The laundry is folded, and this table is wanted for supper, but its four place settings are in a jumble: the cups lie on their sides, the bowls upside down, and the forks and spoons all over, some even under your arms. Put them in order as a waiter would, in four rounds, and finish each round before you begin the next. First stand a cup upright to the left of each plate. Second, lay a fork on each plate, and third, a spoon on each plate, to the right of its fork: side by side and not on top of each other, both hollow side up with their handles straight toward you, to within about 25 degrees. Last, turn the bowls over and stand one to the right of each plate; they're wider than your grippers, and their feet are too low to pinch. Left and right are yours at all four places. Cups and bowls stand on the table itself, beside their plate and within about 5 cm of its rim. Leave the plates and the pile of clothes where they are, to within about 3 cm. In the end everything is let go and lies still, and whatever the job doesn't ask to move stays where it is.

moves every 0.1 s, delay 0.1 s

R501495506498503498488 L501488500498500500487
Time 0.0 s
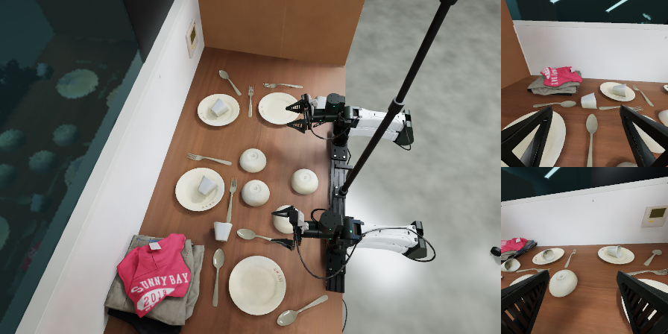C557 R537763481400505501501510599094 L518763360401507509509495599095

R502490512497506496488 L502476501495500500487
R504493528491514486493 L498461503488501495494
R506492541486522480500 L495449504481502492500
R511497554480530474500 L485443507473504488500
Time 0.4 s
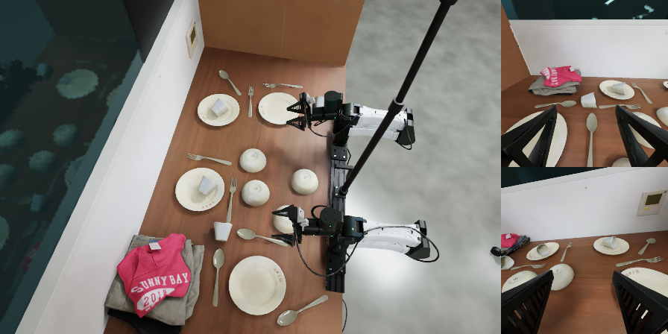C557 R538766486402520508511515598083 L518758361402514510510499599083

R516500562476536472500 L477441509468506486500
R523499564474541472500 L466442514464508486500
R528497562474543474500 L459445517462510487500
R533497558474544476500 L451455522461512488500
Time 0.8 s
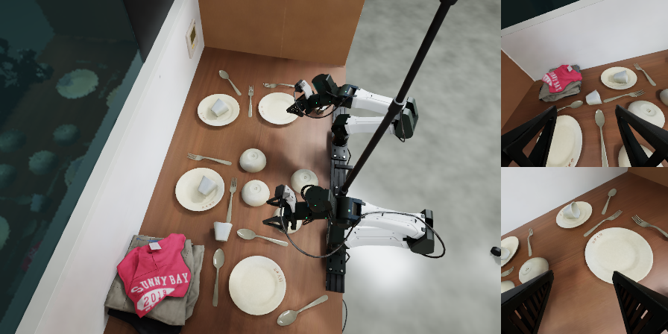C557 R546772504429564530557526578083 L510742366408539511522526594083

R537497557474545476500 L445462526460514488500
R542498552474546477500 L442474534459517488500
R544498549474546477500 L439482539459519489500
R549499542474545477500 L441495544459521489500
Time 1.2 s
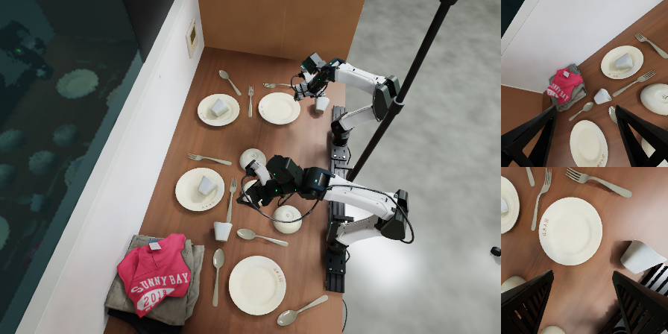C557 R561776520475594524594518530083 L492735377421561505546553571083

R550500539474544477500 L441503548459522489500
R545507531478537480500 L446518553459524488500
R538514524482531483500 L448528556459526488500
R526517514489520488500 L457540556460527488500
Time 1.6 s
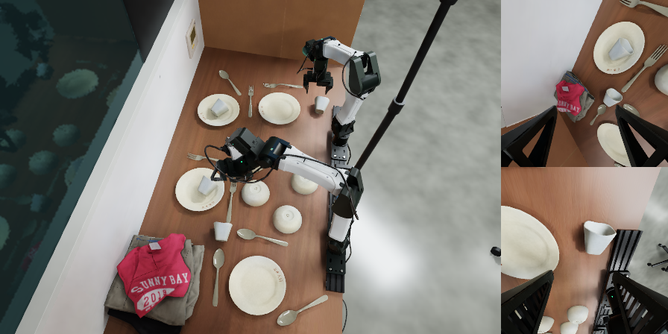C557 R577779529507600494598492484083 L473741395435576495571563531083

R516518509495512492500 L462548556461528489500
R508510506500506496500 L474557551462528488500
R506506504501503497500 L481564547464528487500
R505503503501502498500 L490562534470523488500
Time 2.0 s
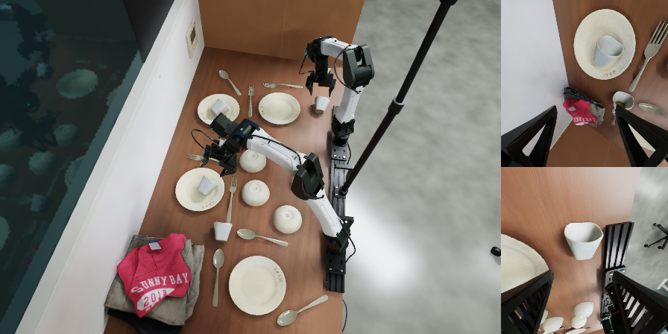C557 R582784530513598484595483472083 L463761414446582480584551483083

R504503503 L493558524475519490500
R504502503 L496540511483512493500
R504502503 L497526505490507496500
R503502502 L497511502495504499500
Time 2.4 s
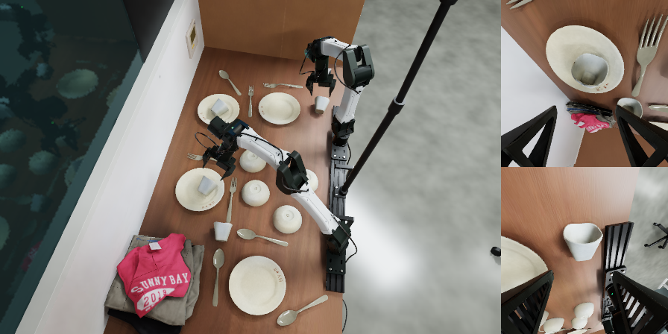C557 R583784531513598484594483471083 L462781422452583470584533457083

R502502501 L497503501497502500500
L498503501497502500500
L497503502
L498504502
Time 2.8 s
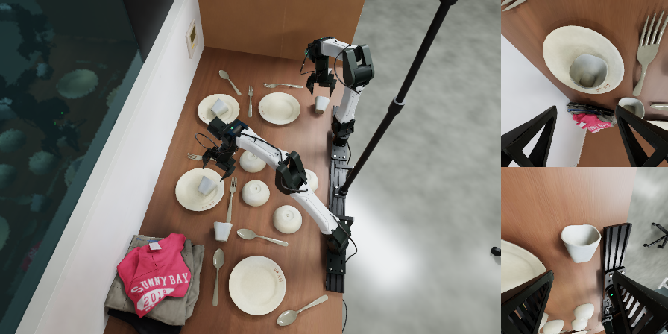C557 R583785531514598485594482471083 L462781422452582469584532455083

L499504502
L499504502
L500503502
hold
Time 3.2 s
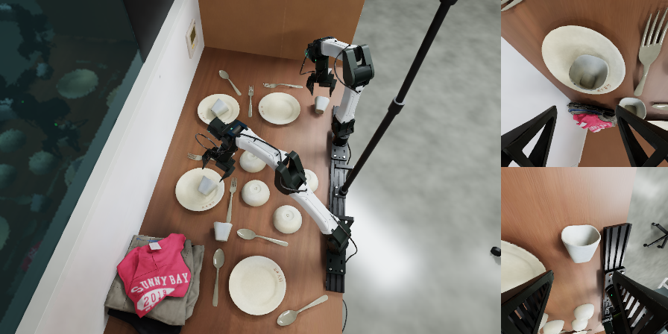C557 R583785531514598485594482470083 L461782422452582468583531454083

hold
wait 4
R500505500 L497499499501500500500
R501510501500500499500 L495499498502500501500
R503522499500501498500 L491513496502501500500
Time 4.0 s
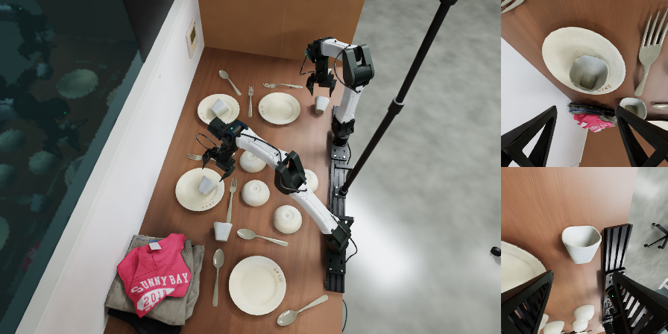C557 R583786531514598485594482470083 L461782423452581468583531453083

R505532498500501497500 L488528493502502498500
R507538495499501497500 L490541489500502496500
R508540494499501497500 L489546486500501495500
R507532494 L492538486499500495500
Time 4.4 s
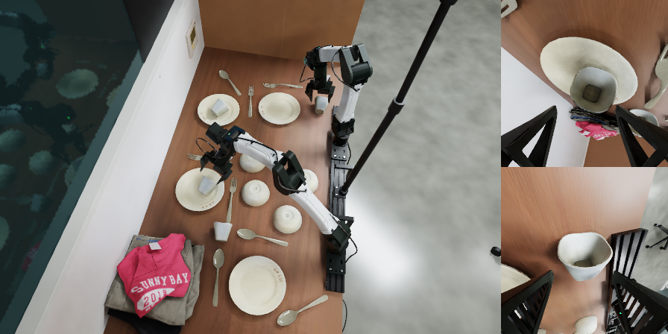C557 R584798531515598486593481469083 L457791423450581471581533452083

R506523494 L496533489499500495500
R504512497 L500526492500500495500
R502506499 L501518493500500496500
L501513493501500497500
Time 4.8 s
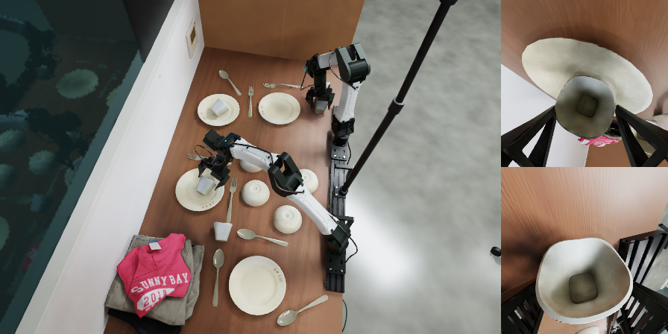C557 R586806530517597485593480469083 L455798422451582470581531451083

L501511493501500497500
L502510492500499496500
L501506494
L500505494
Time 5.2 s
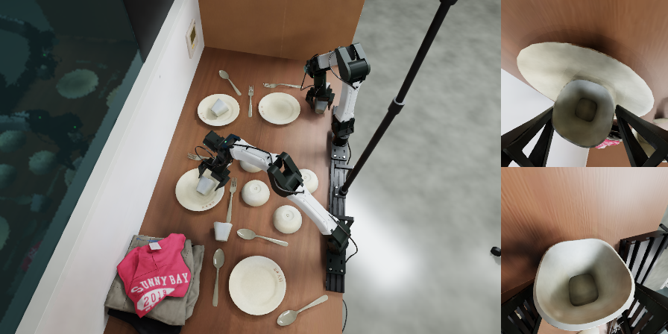C557 R586806530517597485593479469083 L455800422451582470581531451083

L500504496
L500503497
L501503499
L501502500
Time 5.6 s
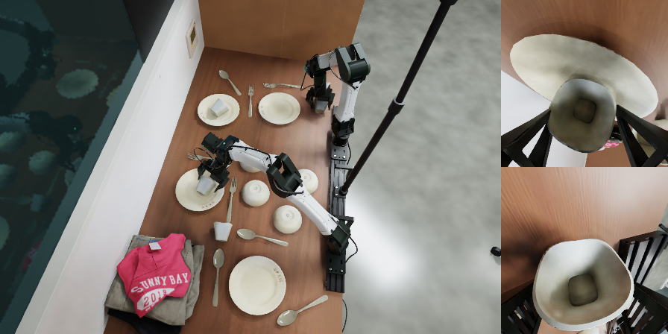C557 R586806530517597485593479469083 L455801420452583471582530452083

L501502500
hold
hold
hold
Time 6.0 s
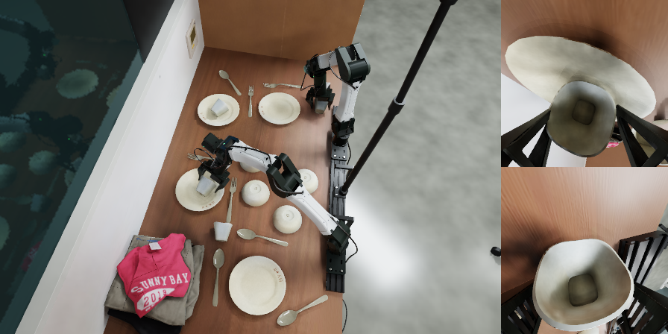C557 R586806530517597485593479469083 L455802420453583470583529451083

L499498501
L499497501
L499497501
L499497501
L499497501
L499498500
hold
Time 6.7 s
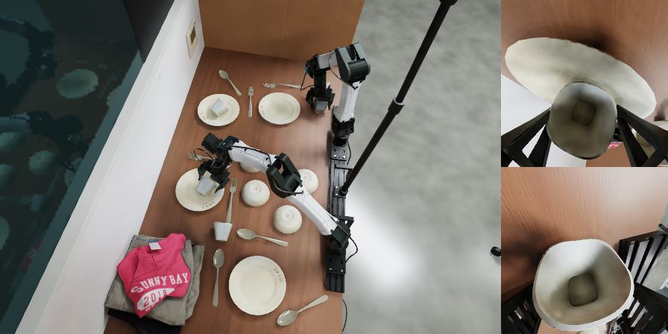C557 R586806530517597485593479469083 L455802420453583470582529451083

hold
R500499500500500500461 L500499500500500501461
R500499500500500500461 L500499500500500501461
R500499500500500500482 L501499499500500500472
R500500500500500500482 L501499499500500500472
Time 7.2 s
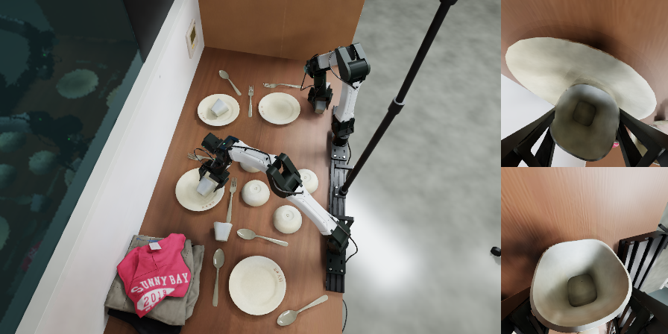C557 R586806530517597485593479469063 L455802420453583470582529451073

R498494504502500501482 L498490501501500502472
R497488509504500502490 L494480502502500505490
R496475512506500502490 L494471502502500505490
R494462515508500503490 L494462502502500505490
R489452517512496502490 L493436502504499508490
R484450517515492500490 L492416503507499511490
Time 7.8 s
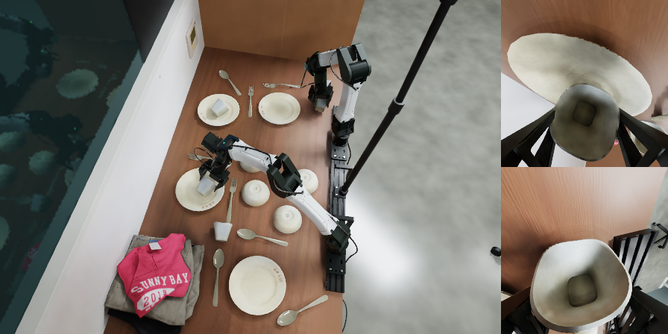C557 R586801530517598486593479469063 L456799420454583470583528451073

R472462513520481495490 L490423497513493513490
R460474511526473492490 L488434491518487515490
R442483508535467493490 L482452480528475515490
R433488504542465494490 L477468472535466515490
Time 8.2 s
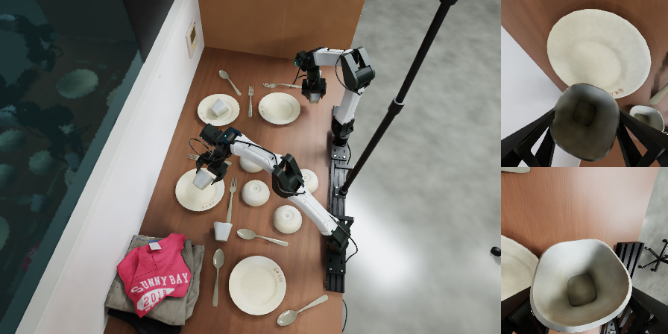C557 R574792534520597511598481489063 L453783419449582475583540461073

R430488488544467499490 L476483465542459514490
R432486478545470504490 L478489463546455513490
R440482464543473511490 L483488464550454512490
R445478455541476517490 L485484465552454513490
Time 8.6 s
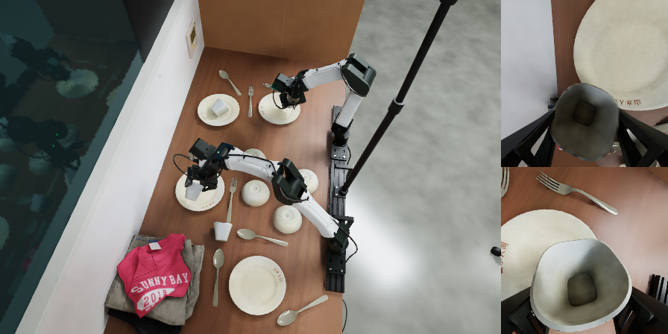C557 R545793527498582558595484526063 L444785406446583485581556516073

R460484446536479520490 L490480465553454512490
R471491441532481521490 L493479463554455512490
R489500447526486520490 L497481465553458511490
R499507455521490519490 L500485466551461509490
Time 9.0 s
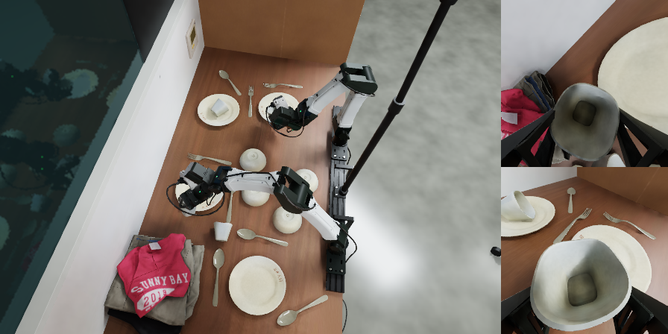C557 R527792505457553574585495553063 L439787392439579498551541575073

R508515474515496514490 L503497476542470506490
R510519486511500509490 L503507484534477505490
R510518498508503504490 L504518495522486502490
R507514501505503503490 L504523501513493499490
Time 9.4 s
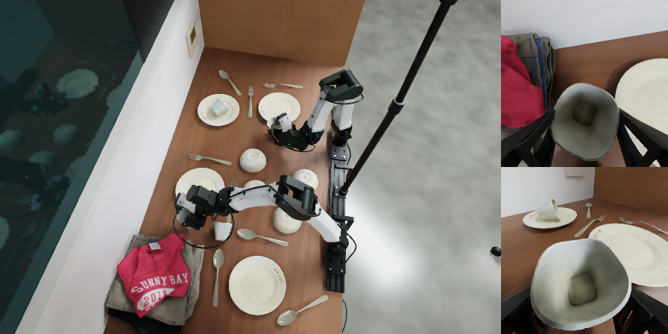C557 R527800494443536574579500561063 L439793380434575506520509598073

R504507502503502502490 L502518505508497499490
R503503500502501501490 L503519504504499498490
R502499500 L504517503502500498490
R501497500 L502510503
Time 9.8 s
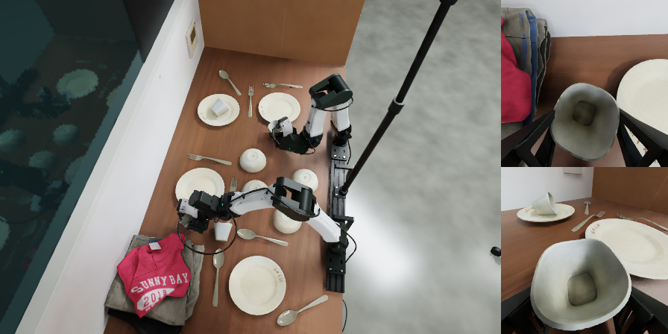C557 R528804494444535575580499560063 L441798381434575509515501599073

R501497499 L500504503
R501497499 L500504502
R501497500 L500504502
R501497500 L501504502
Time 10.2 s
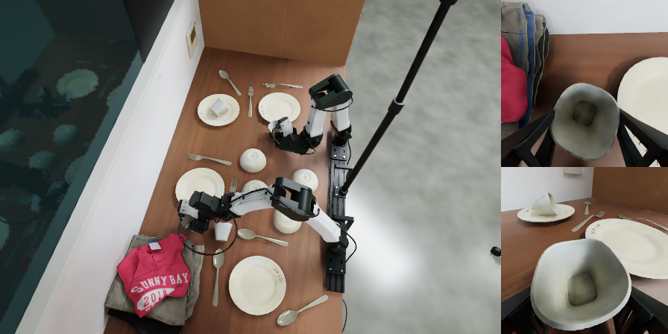C557 R528804494444534575580499560063 L441799381434575509515501599073

R501497500 L501504501
R500497500 L501504501
L501504500
L501504500
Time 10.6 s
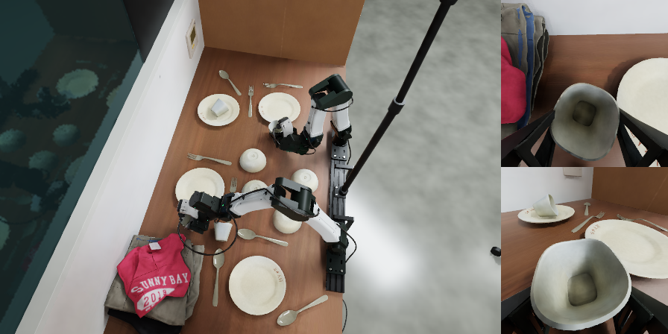C557 R529803494444533576580499560063 L440799381434574510515500599073

L502504500
L502504500
L502504500
L502504500
L502503500
L502503500
L501503500
L501503500
L501503500
L501503500
L501503500
L501503500
L501503500
L501503500
L501503500
R499500500499500500533 L501502500500500499523
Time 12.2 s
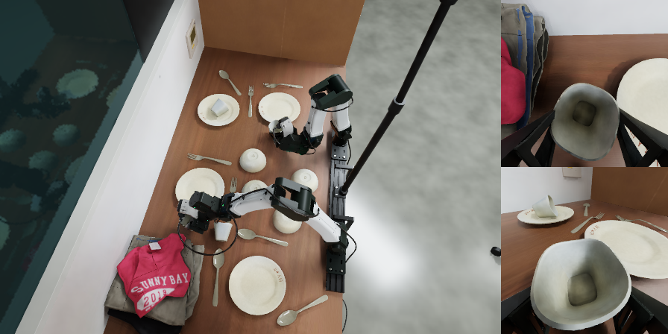C557 R529803494444533576580499559063 L440799381434574510515500599073

R499500500499500500533 L501502499500500499523
R499500500499500500522 L501497500500500500518
L496480500501500504500
R495492496498500503500 L494459500501500507500
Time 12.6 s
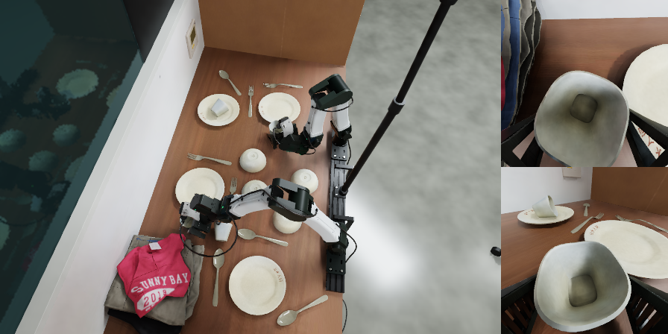C557 R529803494444533576580499559094 L443805381438577510515500599095

R491484492497500506500 L497446500502500509500
R493476487496499507500 L501430499501500510500
R498474484497500506500 L504415499501500511500
R505471483497500505500 L503410500495505510500
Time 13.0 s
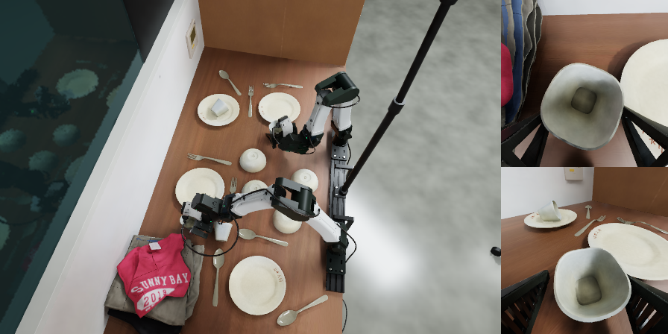C557 R528799492443533575580500560094 L446801380440579509515500599095

R507469482496501507500 L503414501489509508500
R509466481495502509500 L503441502477519500500
R509466481494503510500 L503460503468528495500
R503468481491505510500 L506466500461536491500
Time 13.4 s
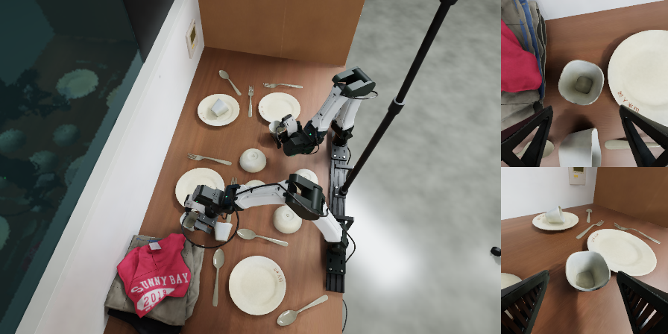C557 R532790486443535575578495562094 L453790380450587505527510596095

R498470482488507510500 L509474497458542488500
R480482483479515506500 L512474494459546485500
R466495484471521502500 L513468492461549484500
R444510491459528499500 L512462491464551483500
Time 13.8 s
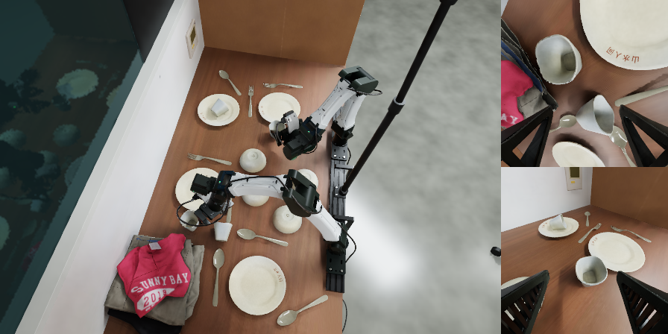C557 R530779481448540576583503555094 L464789379475596486569528567095

R432520499451532497500 L513460490467552480500
R424521509446531498500 L511468490472547481500
R422521513443529500500 L509478490477542482500
R426517522444525504500 L504490492484531488500
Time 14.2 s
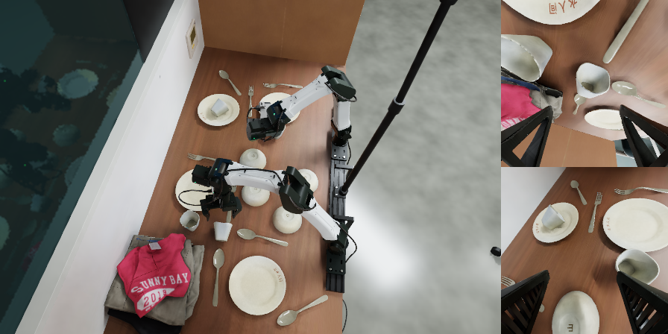C557 R505779484472572564596523516094 L473784376493593464597514517095

R428513528445523508500 L499497495489522494500
R437507536447520511500 L496496497494513499500
R441502543449518514500 L496495498496508501500
R453498549451515516500 L494491500498505503500
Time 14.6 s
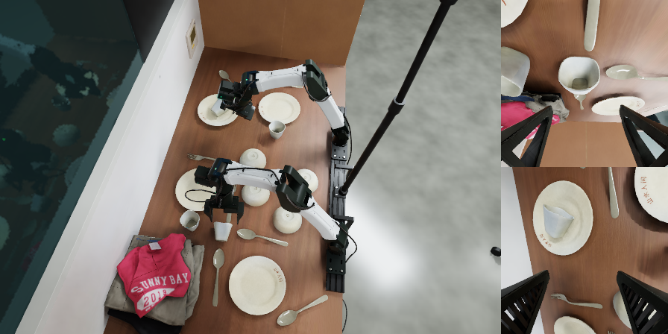C557 R480778501475593529591533473094 L476787374497590456600502496095

R460495553453514519500 L494489501499504504500
R474502545459510516500 L494489501499503504500
R482510536465507514500 L494489501499503504500
R490521516473503507500 L493489501499503505500
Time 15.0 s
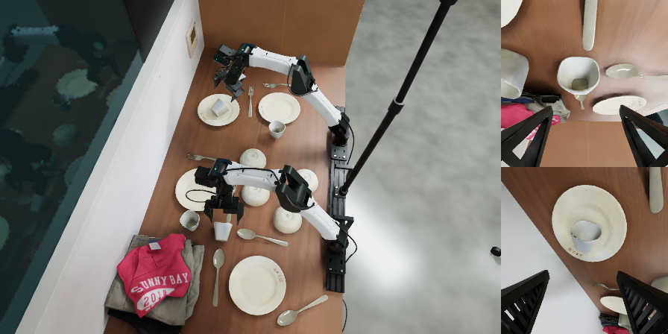C557 R469775524460592499575533443094 L476787374497589455600501495095

R495527501479500502500 L494489501499502504500
R496523491485498500500 L497489501500501503500
R497516491489498500500 L497490501500501503500
R498510494492498500500 L496491501501500503500
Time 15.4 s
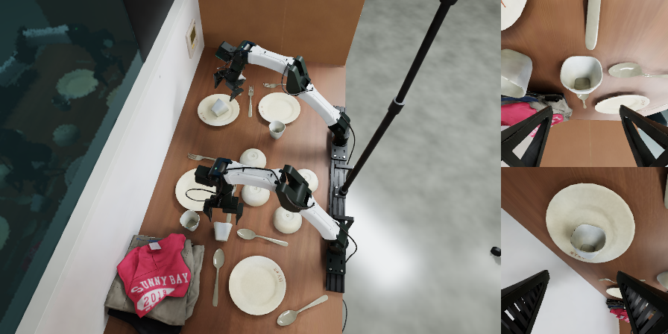C557 R468781528457589486572525436094 L475787374495589454600502492095

R498508495494499501500 L497491501501500503500
R499510496494499500500 L497491501501500503500
R500511496494499500500 L497491501501500503500
R501509496495499500500 L498492501
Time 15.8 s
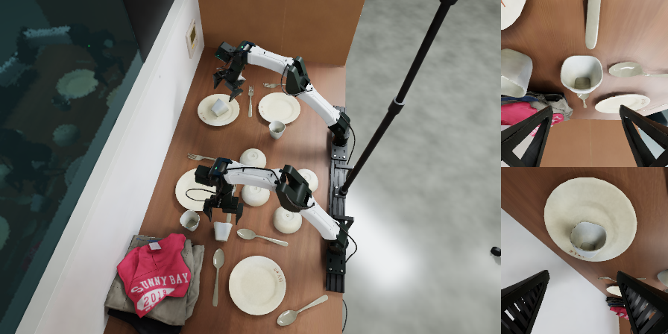C557 R467780527456589484572524435094 L475786374494589454600502492095

R501509496495499499500 L498493501
R501508498497499499500 L499496500
R500504500
R501502502
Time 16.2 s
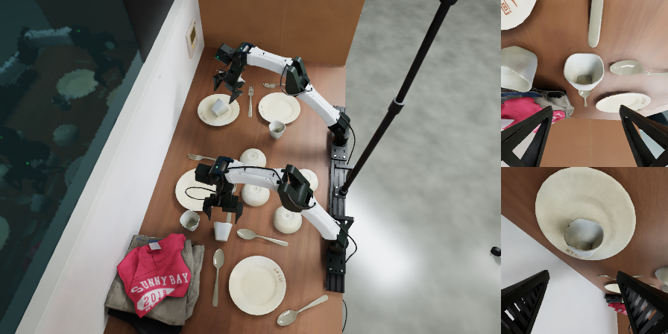C557 R467782526457588480573521435094 L474784374492589455600505492095

R501500502
R500499503
hold
hold
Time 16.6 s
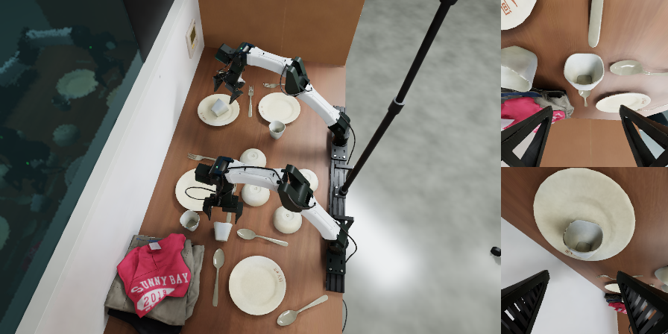C557 R468783526457588479573520435094 L474784374492589455600505492095

hold
hold
R498505500 L500506499
R497510500499499500500 L499511498500500498500
R493523499 L499524495500501496500
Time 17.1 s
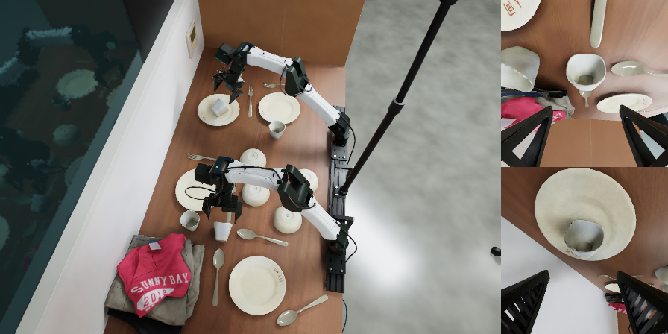C557 R467783526457588479573520435094 L474784374491589455599506492095

R489535499497499500500 L499538492500501494500
R489544496497499498500 L503551489499501491500
R491550492496499496500 L507560485498501489500
R493543491496499496500 L510560485498500489500
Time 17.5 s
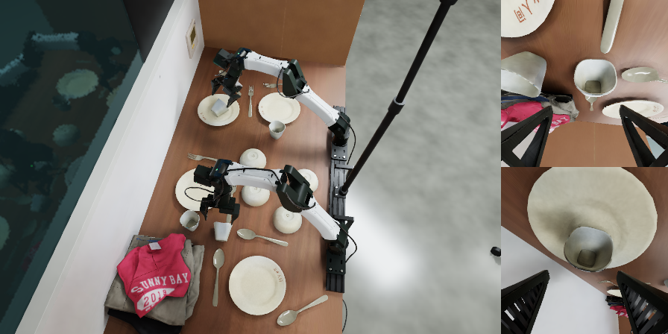C557 R464792527457587478573520435094 L470789374486589457599510490095

R495533491497499497500 L513554487498500489500
R494517492 L513541490498500490500
R493505493 L512532492499499491500
R494500493 L512528492499499491500
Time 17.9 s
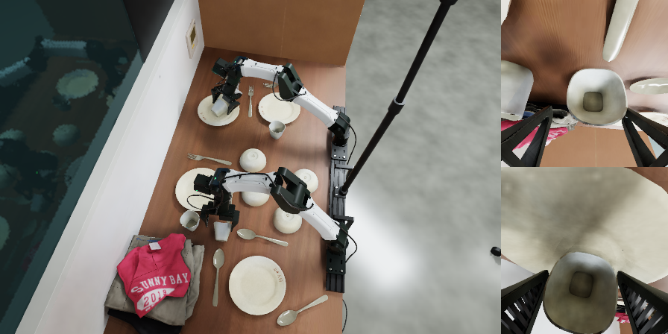C557 R464803527461589476574515435094 L470798372488589456599508489095

R494500492 L511527493499499491500
R494500492 L512527493499499491500
R494500492 L512527494499499492500
R496500492 L511527494499499492500
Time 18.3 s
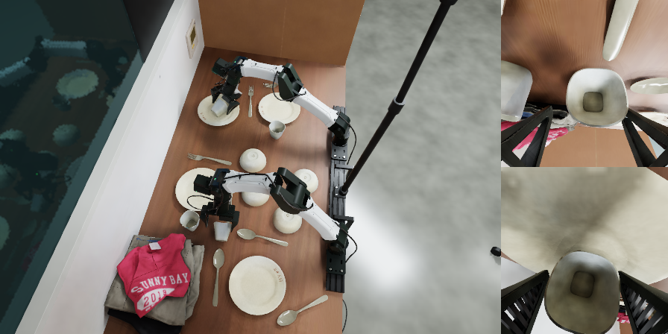C557 R463803527460588476574516435094 L470799372489589456599507489095

R497501495 L510523495499499493500
R499501498 L506513497500499496500
L503504500
hold
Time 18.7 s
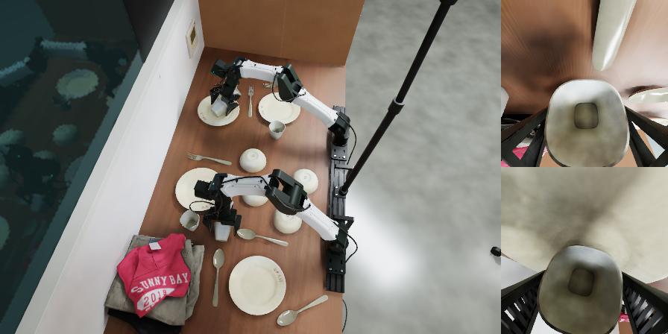C557 R462803525460588475575516435094 L473805370495589455599500490095

hold
hold
hold
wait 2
L499498500
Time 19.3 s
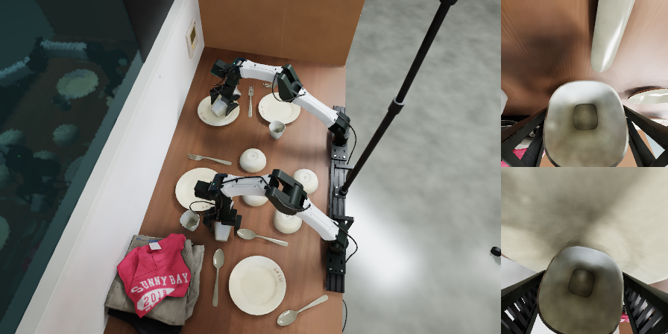C557 R462803525459588476574516435094 L473805370495589455599500490095

L499498500
hold
hold
L499498500
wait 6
R500500500500500500460 L499498500500500500460
R500500500500500500460 L499498500500500500460
R500500500500500500470 L498498501500500500471
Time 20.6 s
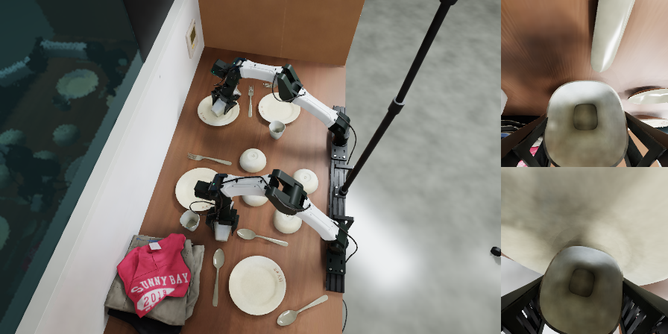C557 R462803525459588476574516435073 L473805370495589455599500490072

R500500500500500500474 L498499501500500501476
R500499500500500500474 L498498501500500501476
R500500500500500500474 L498498501500500501476
R498481500501500503490 L493485502501500504490
R496463500502500507490 L487471503501500507490
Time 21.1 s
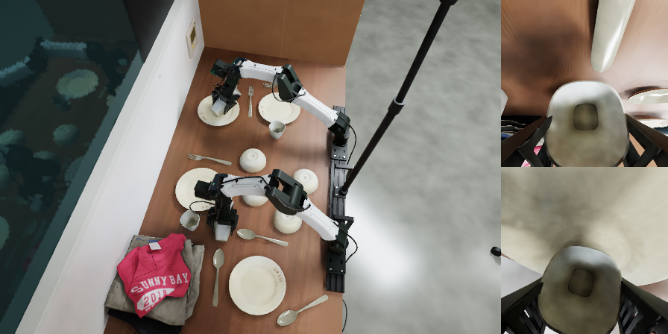C557 R462803525459588476574516435071 L473805370495589455599500490070

R495451500504500508490 L488456502501500508490
R497439499505499509490 L492445500501500507490
R494432494514494510490 L496437496501498508490
R489429489522489512490 L495432494501495510490
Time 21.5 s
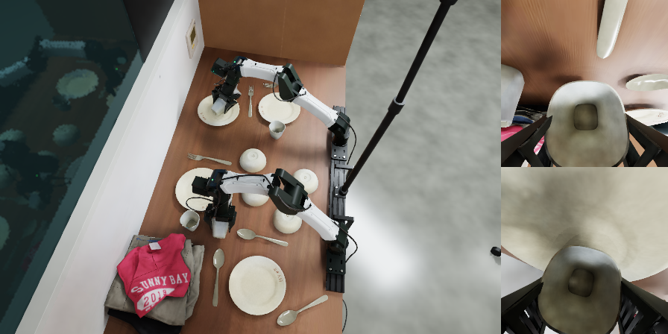C557 R463800525459588476574517435071 L471796371493590456599502490070

R485440479536479509490 L494438481501484515490
R482455470546471505490 L492446469501474520490
R484469466554467499490 L496461451499460524490
R486475469559466496490 L499471440498451528490
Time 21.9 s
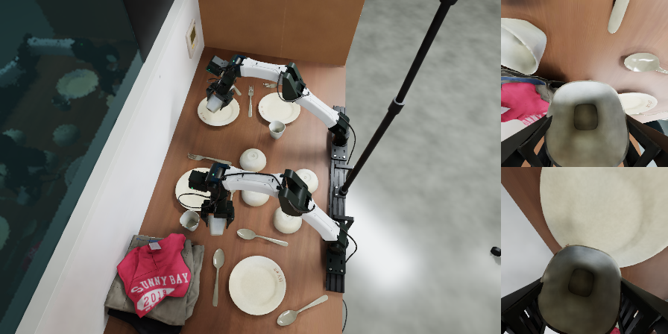C557 R457789516456590494584538461071 L469781366490590457599514506070

R490474474563466495490 L501476435498444532490
R493469478565467495490 L504480433497442535490
R501467478565470494490 L507485434497441537490
R506466476564473493490 L511488434496440537490
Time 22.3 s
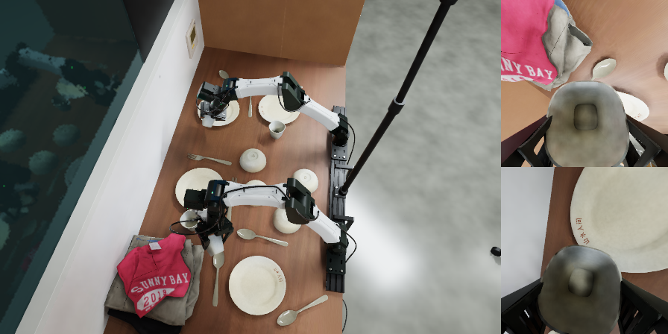C557 R451792501457586526590539520071 L468777346489587452573540556070

R511476481556480492490 L517490434496440538490
R513485487548486492490 L520491434495440539490
R513499501534493493490 L525491436494441540490
R511508510524498495490 L528491437494442541490
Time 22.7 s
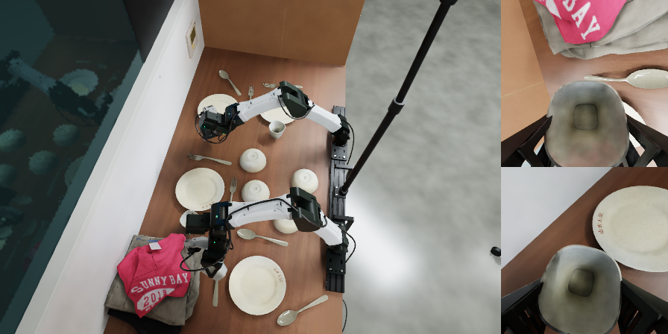C557 R452796489452571552581513557071 L471778325490582444510557582070

R507505512515501498490 L533492439493442541490
R507505511511502498490 L537493440492442541490
R508506509508501498490 L540497443490443542490
R507505507506501498490 L543502445489444543490
